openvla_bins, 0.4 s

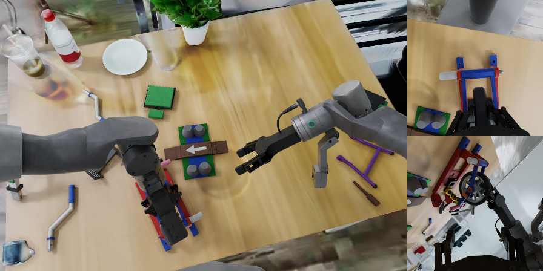R 85 57 715, -82 47 33, -13 41 -90, 71. L -86 176 751, 12 61 78, -88 42 -19, 20. Camera 878, 0 -43 -90

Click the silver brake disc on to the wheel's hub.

128 128 128 128 128 128 255 127 127 129 128 126 127 0
